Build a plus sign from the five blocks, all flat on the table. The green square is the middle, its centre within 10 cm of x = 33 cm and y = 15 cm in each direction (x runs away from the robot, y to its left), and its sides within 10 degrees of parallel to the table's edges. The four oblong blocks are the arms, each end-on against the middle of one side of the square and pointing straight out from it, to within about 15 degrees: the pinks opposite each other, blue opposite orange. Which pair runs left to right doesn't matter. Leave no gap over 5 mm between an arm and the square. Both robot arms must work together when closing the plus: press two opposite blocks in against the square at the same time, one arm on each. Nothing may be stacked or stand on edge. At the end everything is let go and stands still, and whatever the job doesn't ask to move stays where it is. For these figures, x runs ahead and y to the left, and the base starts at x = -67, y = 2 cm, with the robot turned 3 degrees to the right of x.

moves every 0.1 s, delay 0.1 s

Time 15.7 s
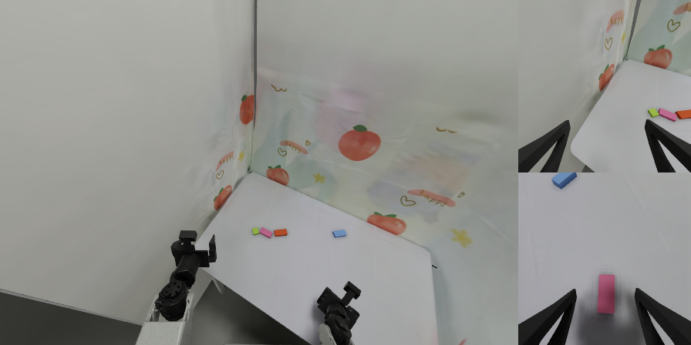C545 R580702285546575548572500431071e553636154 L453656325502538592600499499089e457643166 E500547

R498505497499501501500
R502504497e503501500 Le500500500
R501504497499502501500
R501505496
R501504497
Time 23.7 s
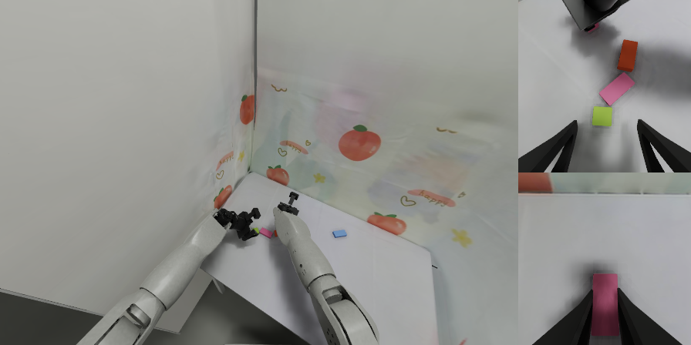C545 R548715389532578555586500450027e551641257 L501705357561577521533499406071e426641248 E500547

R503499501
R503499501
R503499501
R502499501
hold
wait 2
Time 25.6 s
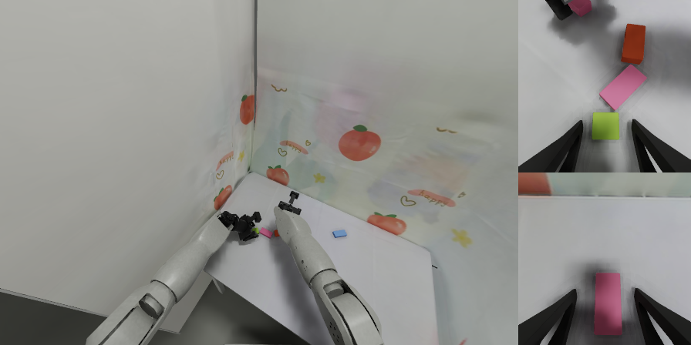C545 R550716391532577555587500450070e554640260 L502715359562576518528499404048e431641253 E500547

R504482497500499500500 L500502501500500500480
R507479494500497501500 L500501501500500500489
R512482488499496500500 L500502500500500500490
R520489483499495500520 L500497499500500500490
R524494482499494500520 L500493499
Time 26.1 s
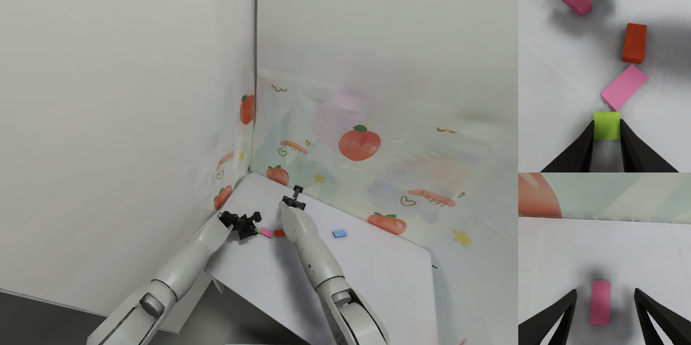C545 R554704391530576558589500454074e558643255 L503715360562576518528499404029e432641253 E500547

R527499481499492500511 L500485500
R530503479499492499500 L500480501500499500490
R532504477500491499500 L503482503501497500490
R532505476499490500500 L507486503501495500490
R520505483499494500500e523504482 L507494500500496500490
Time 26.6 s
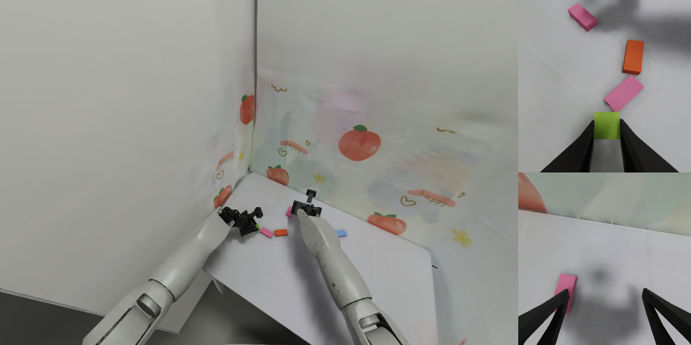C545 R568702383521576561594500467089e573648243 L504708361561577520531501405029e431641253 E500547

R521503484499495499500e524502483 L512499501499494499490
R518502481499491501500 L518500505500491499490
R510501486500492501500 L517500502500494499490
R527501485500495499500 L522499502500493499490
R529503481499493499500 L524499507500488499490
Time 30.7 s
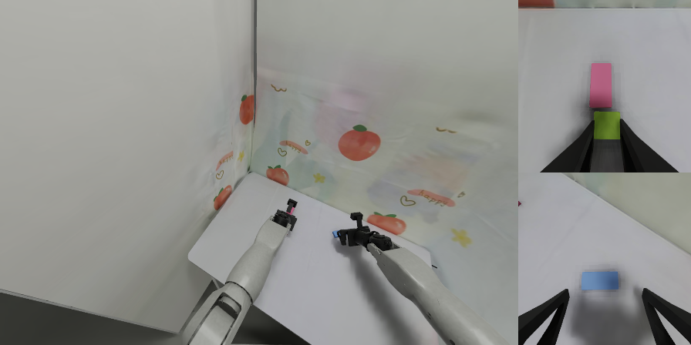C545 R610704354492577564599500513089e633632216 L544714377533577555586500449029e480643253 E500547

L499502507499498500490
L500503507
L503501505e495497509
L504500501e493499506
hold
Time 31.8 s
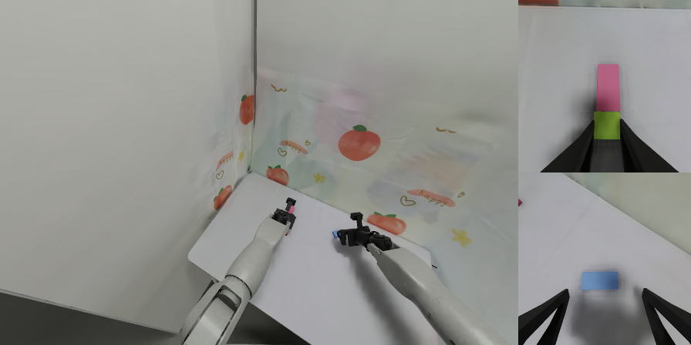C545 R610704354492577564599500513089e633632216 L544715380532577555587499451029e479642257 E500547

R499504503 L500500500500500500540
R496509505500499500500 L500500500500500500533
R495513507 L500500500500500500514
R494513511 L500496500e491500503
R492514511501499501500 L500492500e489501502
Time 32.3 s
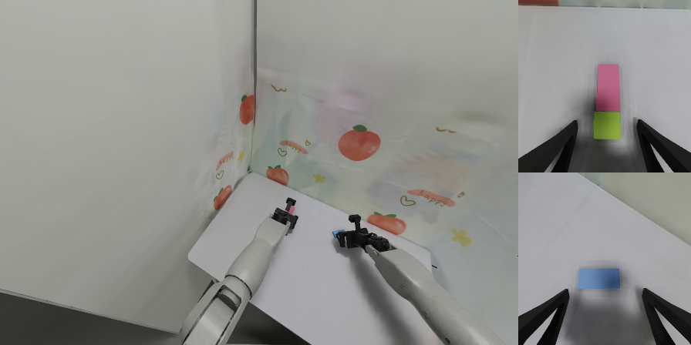C545 R610709354492578562599499514089e632632218 L544715380531577555587499451071e479642257 E500547

R493514509 L496483502
R496514506 L492475505
R498510505 L489473506
R498506503 L485475505501501499500
R498503502501499500462 L479482506e473500505
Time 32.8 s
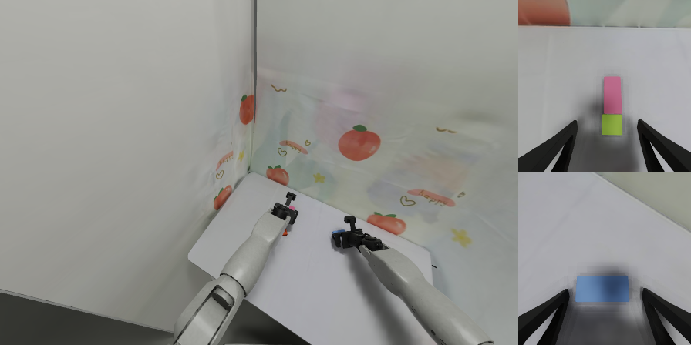C545 R609716356491578562599500515089e628635221 L542704382532576556587500451071e474642257 E500547

R498502502501499500462 L473490507499502500500e471499507
R498501502500500500475 L465498509
R499501502500500500491 L464498512500502501500
R498501501500500501491 L466497513
R499501501500500500491 L464497514501503500500
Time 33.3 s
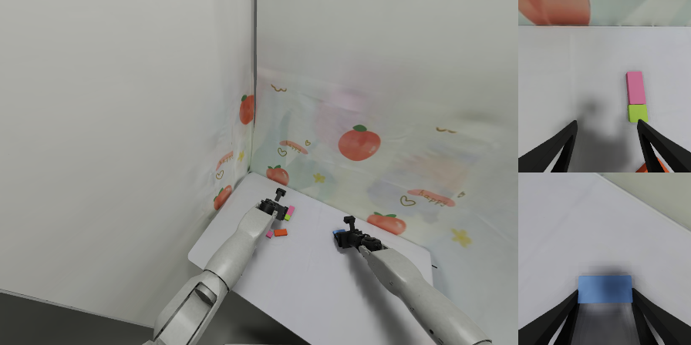C545 R609716357491577563599499515060e628635222 L529702385533577554586499448071e462642260 E500547

R498497500 L464498514
R498492501 L462499514500502500500
R498485501 L463501512500502500500
R499478502 L465500511500503500500
R496480502501502500490 L468500510
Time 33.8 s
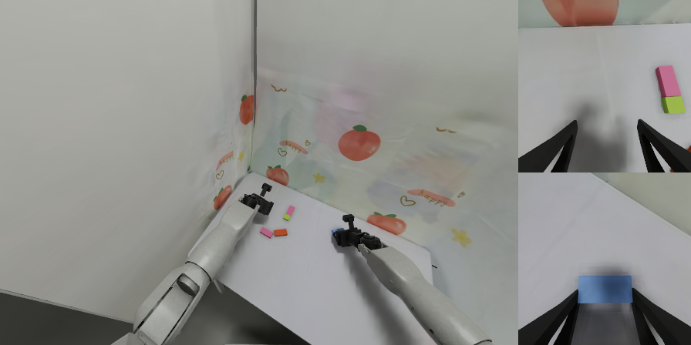C545 R606712358490577563599500516060e628635222 L512701391536576553583499444071e451640264 E500547

R495486501501504500490 L472500510500502501500
R485495500500506500490 L478499508
R477499501499506501490 L483499507
R466502502500507502490 L488500504
R466500504500509502490 L493500502
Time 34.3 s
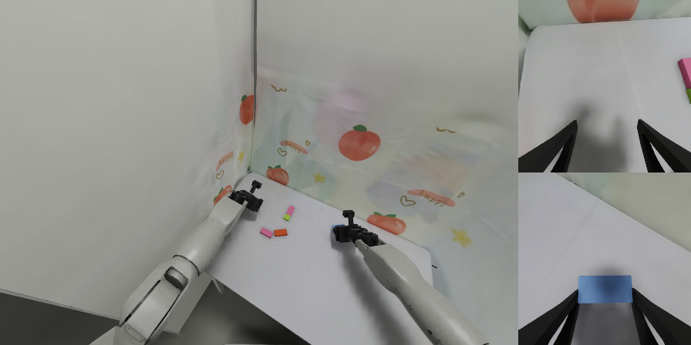C545 R604707359498577564600498506060e624637221 L501701395537577553582500442071e444637267 E500547

R465500504500510501490 L497500501
R463499505500510501490 Le495497503
R460499506501511502490 Le495497503
R459499506501511502490 L498499501
R459499506500511502490 L497498502
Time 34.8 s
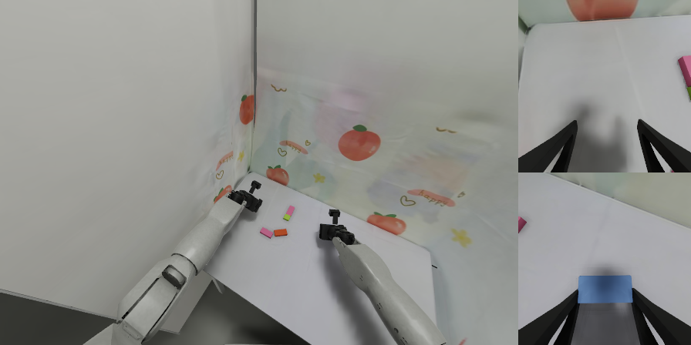C545 R588708360510577563599498487060e606646222 L501702395537577552581500442071e443636268 E500547

R460498507500512502490 L498499501
R462497508501512502490
R462497509501511502490
R463499507501511501490
R466498507501511501490
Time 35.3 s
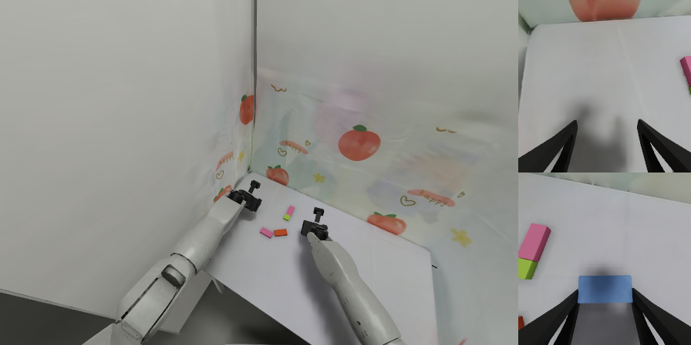C545 R571709362522577560595499468060e584651225 L500702396537577552581500442071e443636268 E500547

R469498507501510501490
R472499507500509501490e449500507
R484499505500505501490e461499503
R485503505500504501490e468498505
R483507505500504501490
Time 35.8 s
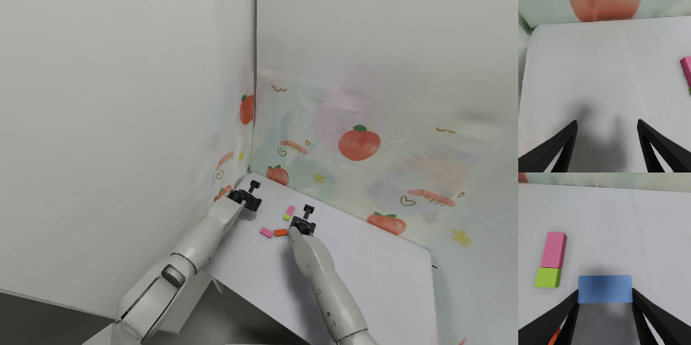C545 R560708365530577557589499454060e565652229 L500701396537577552581500442071e442636268 E500547

R490506504500503501490
R497504507
R502504508500502500490
R503505508e490497509
R501502505e490498504
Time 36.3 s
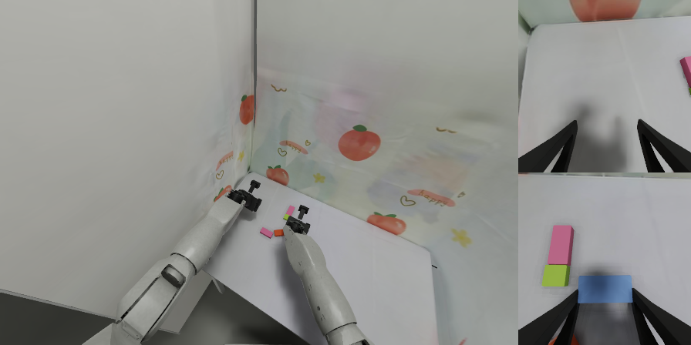C545 R557712367532577555587499451060e559651232 L500701396537577552581500442071e442636268 E500547

R497502504
R495504505
R500505506 Le496497503
R502502505 Le495497503
R502500504 L498499501
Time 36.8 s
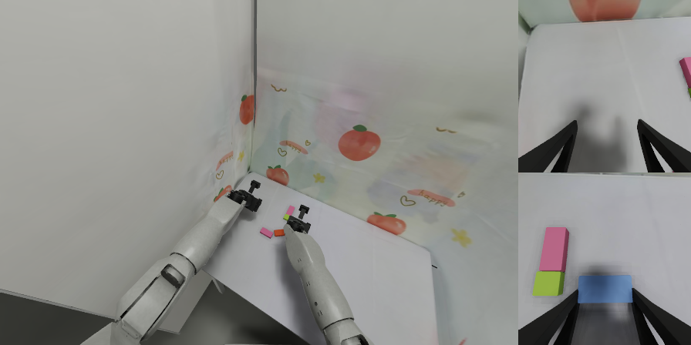C545 R558714369532578554587499451060e558650234 L500702395538577552581499442071e442636268 E500547

R501499504
R501499504
R500499503
R500498502
R500499502
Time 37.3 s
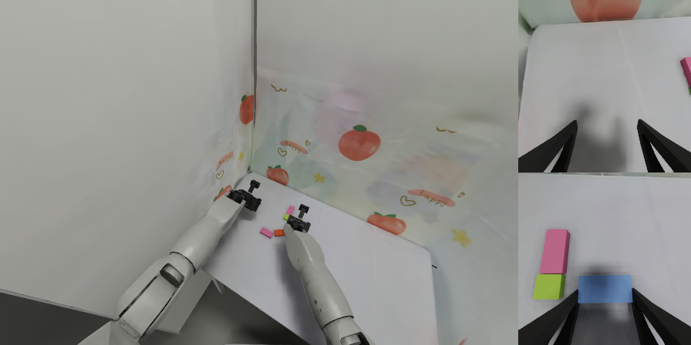C545 R558715370532578555587499451060e558650235 L500701396537577552582500442071e441635268 E500547

hold
hold
R501500501501501500490
R503501501
R503503501
R504505501500501500490
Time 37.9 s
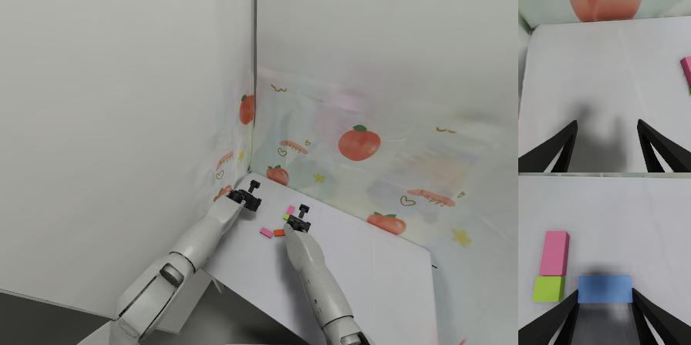C545 R558715370532577555587500450060e558650235 L500701396537577552581500442071e441635268 E500547

R503503502500501500517
R501501501500501500517
R500500501500500500513
hold
R501497500
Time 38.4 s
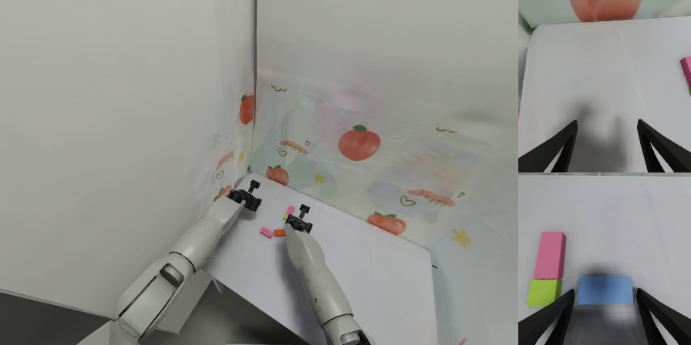C545 R559716371532577555586500450075e558650236 L500701396537577552582500442071e441635268 E500547

R500494499
R500486499500499499500
R499480499500498500500
R499478499501495500500
R498480496500492500500
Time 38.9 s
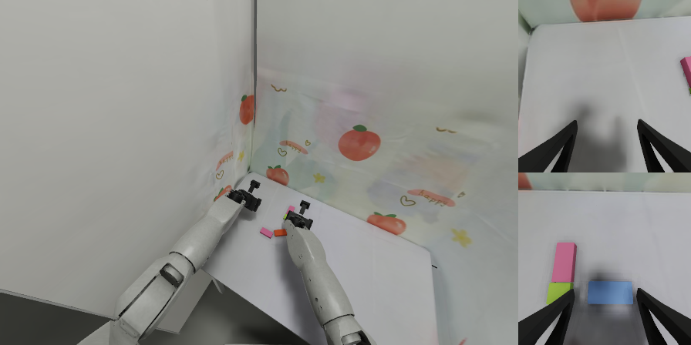C545 R558708373531576557588501452075e559650236 L500701396537577552582500442071e441635268 E500547

R500487494499489499496
R500491495500487499500
R499496495500485499500
R500500495500483499500e532502493
R501502494500482499500
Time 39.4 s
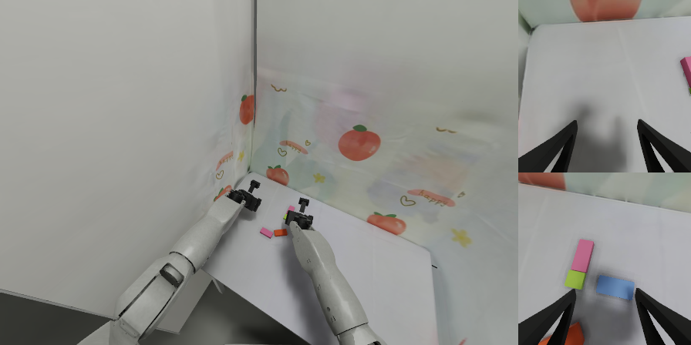C545 R555702371519576562595501470072e566651232 L500701396537577552582500442071e441635268 E500547

R501502494500481498500
R501501494500481498500
R503500495500481497500
R503499496500481497500e551489509
R502498498500480498500e551486513
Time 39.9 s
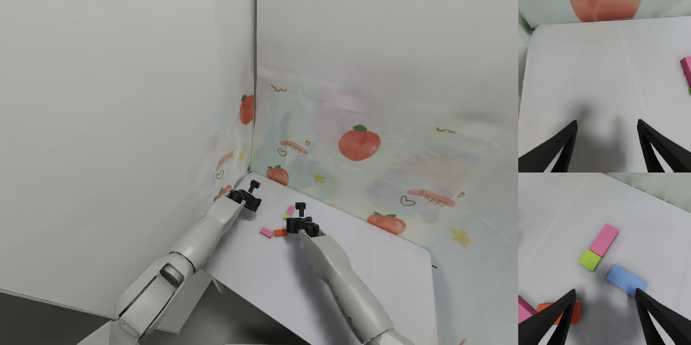C545 R551705367494577564600501508072e587650230 L500701396537577552582500442071e441635268 E500547

R503495501501480499500
R506495501501481498500
R504497500501481498500
R501498499501481498500
R502498500501481498500
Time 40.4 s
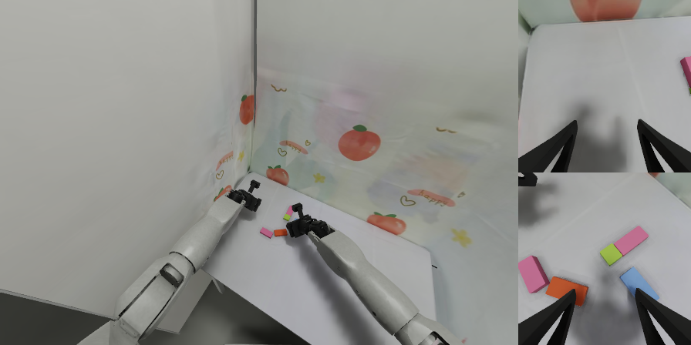C545 R547705364471577557590502543072e607643236 L500701396537577552582500442071e441635268 E500547

R501497501501481499500
R502497502501482498500
R503497502502482498500
R500496501502481499500e518480522
R500497500501481499500
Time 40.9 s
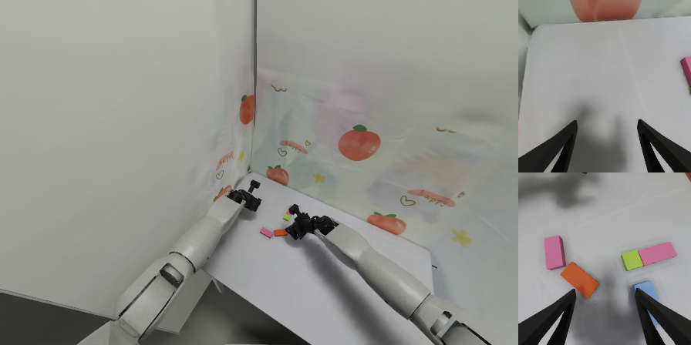C545 R543705362453577544569501572072e618634246 L500701396537577552582500442071e441635268 E500547

R501497502501481499500
R500496503501481499500
R499496503501481499500
R497496502501481499500
R497498501501481500500
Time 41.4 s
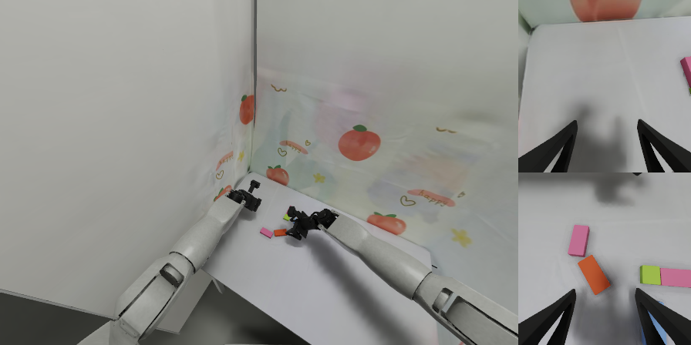C545 R541705359440577524539501592072e622627256 L500701396537577552582500442071e441635268 E500547

R496497501501481500500
R496498501501483499500
R492497500501483500500
R491497499501484501500
R493498500501486500500
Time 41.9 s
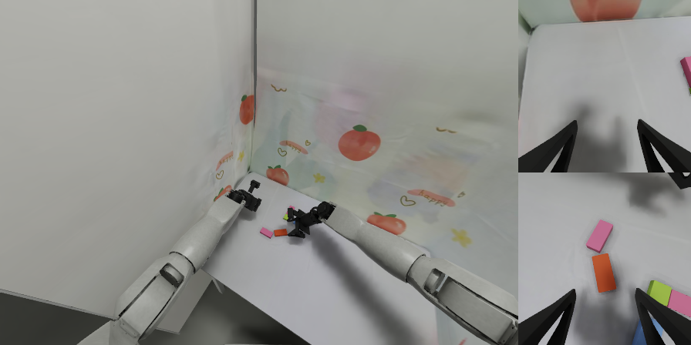C545 R540704358436577504507501600072e620622265 L500701396537577552582500442071e441635268 E500547

R495499501501488500500
R495499501501490500500
R496499500500494500500
R497500499500496500500
hold
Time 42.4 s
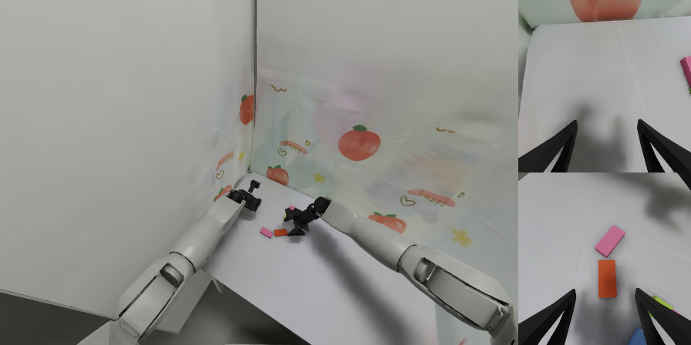C545 R538704357436577494491500600072e617621270 L500701396537577552582500442071e441635268 E500547

hold
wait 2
R497500500
R496500500
R493503500 L501500499500502500500
R491507501 L501500498500503500500
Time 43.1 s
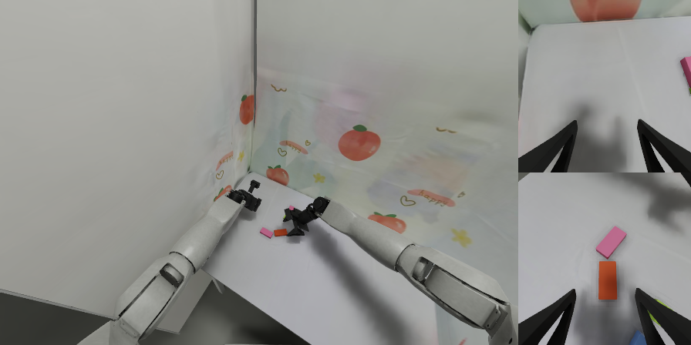C545 R537704357436577493489500599072e615621271 L500701396537577552581500442071e441635269 E500547

R489514501 L502500495500506500500
R488518500 L502500493500508500500
R490520500 L502501490500511500500
R493521500 L502500490500513500500
R497517501 L502499488500515501500
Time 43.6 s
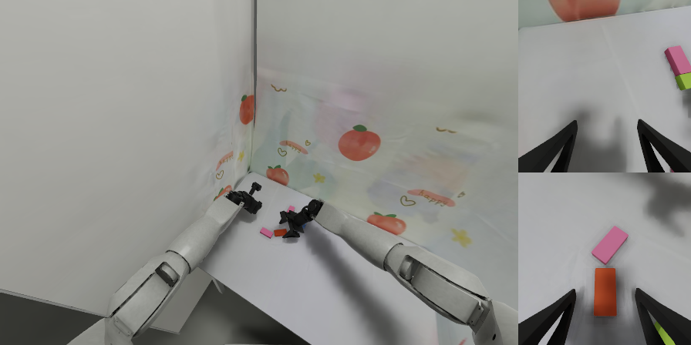C545 R533711358436577493488500599072e609623273 L502702392545577546573498431071e437634269 E500547

R499512501 L503498488501517501500
R499506501500500500460 L503499487501518501500
R499504500500500500460 L503499486501518501500
R500502500500500500462 L504499486501519500500
R500502500500500500482 L504500485500519500500
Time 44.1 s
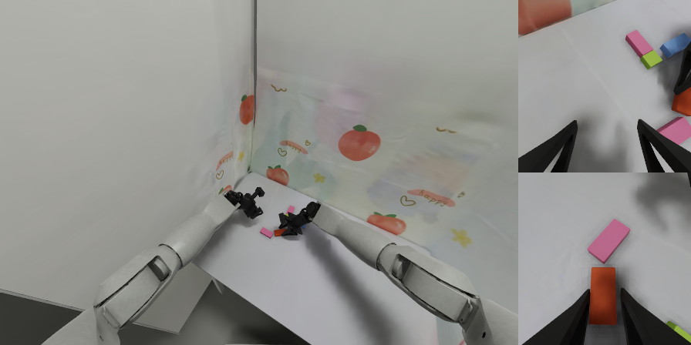C545 R533715358436577492488500599033e606624273 L506702383558576530547499412071e431630273 E500547

R500502500500500500491 L502501485500519501500
R500501500500500500491 L504500485501519501500
R500498500500500500491 L504500485501519501500
R500494500 L505500485500519501500
R501487501500502500490 L505501484500519501500
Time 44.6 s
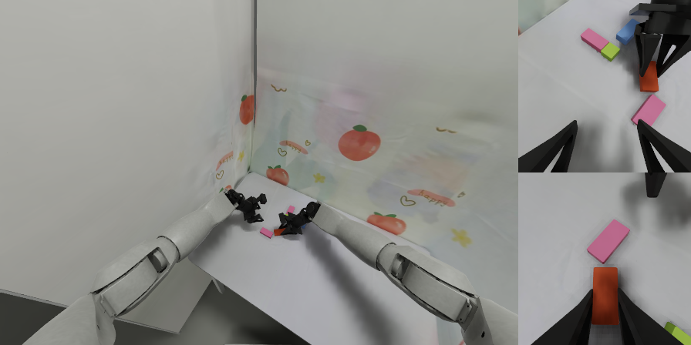C545 R532715358436576492488500599029e606624273 L509702374565576508514499401071e429625277 E500547

R501481503501504500490 L506500485500519500500
R506483506501508500490 L508500484500519500500
R508487509500512500490 L510500484501519500500
R507495509499515500490 L510499485501519500500
R505499508499517500490 L509500485500518501500
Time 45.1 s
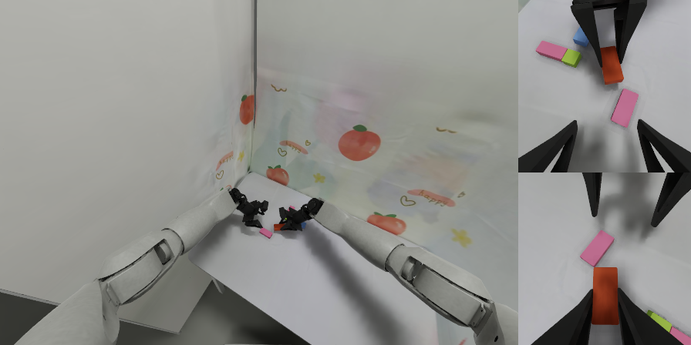C545 R532707362436577501500499600029e611623271 L511703365564576487480500402071e431622282 E500547

R504502508500519500490 L507500487500516501500
R504502507500518500490 L507500488500514500500
R504502503499511500490 L505500493500508500500
R504502503499510500490e498509489 L503501495500506501500
R503501507500511500490e496510489 L502501494500506501500
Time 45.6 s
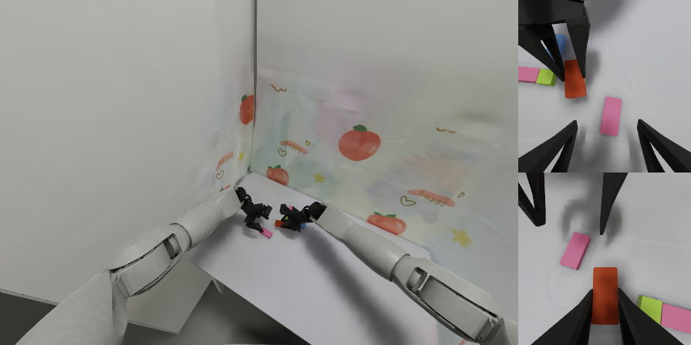C545 R534708366438577518527500596029e612627265 L514703360560576473459500409071e435621285 E500547

R501501507500511500490 L502501494500506501500
R499505502499510500490 L504501495500505500500
R497503503499511501490 L503501496500504500500e507503500
R497501502500508501490 L502501497
R499500501500505501490 L502501498
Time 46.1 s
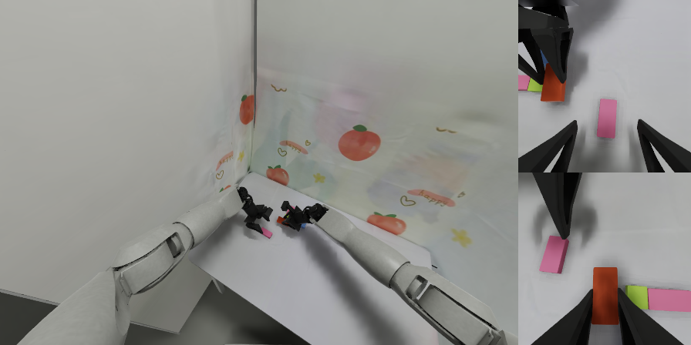C545 R537708370444577530545499589029e611630261 L514702359557576470452501412071e437621286 E500547

R500500501500504501490 L501502497
R500500502 L501502497
L501502497
L501501498
hold
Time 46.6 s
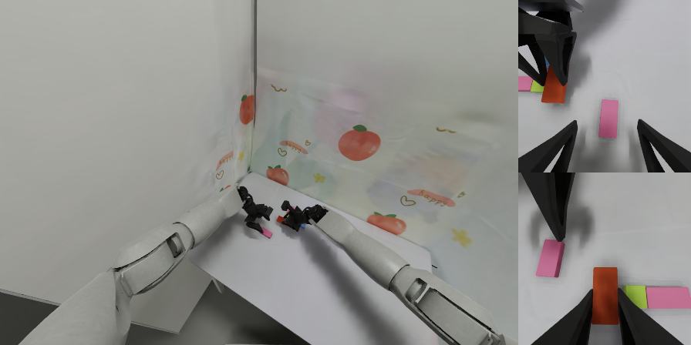C545 R536708371444576532549499587029e610631260 L514702359557576470452501412071e437621285 E500547

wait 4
R499499503
R497499505
R493499510
R491500514
R487498520
